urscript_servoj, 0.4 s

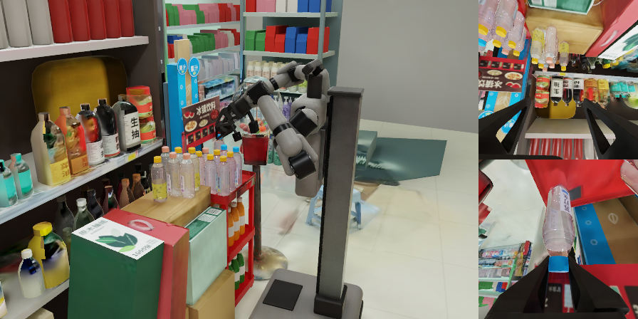R joints -81 52 -90 -95 -52 -11 -45, 515 -240 204, 53 -19 -83, 33 94 -1, 29. L joints 48 76 125 -136 18 -68 -81, 279 250 433, 77 -2 -63, 1 100 -2, 89. Camera -345 1682 846, 34 -88 -34, -93 -36 0
servoj([-1.4167, 0.9155, -1.5643, -1.6500, -0.9046, -0.1855, -0.7870]) # right
rq_move(172) # right
servoj([0.8318, 1.3343, 2.1888, -2.3713, 0.3117, -1.1846, -1.4072]) # left
rq_move(2) # left

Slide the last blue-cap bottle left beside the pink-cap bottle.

servoj([-1.4271, 0.8952, -1.5700, -1.6752, -0.9753, -0.2465, -0.7084]) # right
rq_move(204) # right
servoj([0.8258, 1.5528, 2.0774, -2.3969, 0.2644, -0.8826, -1.4764]) # left
rq_move(108) # left
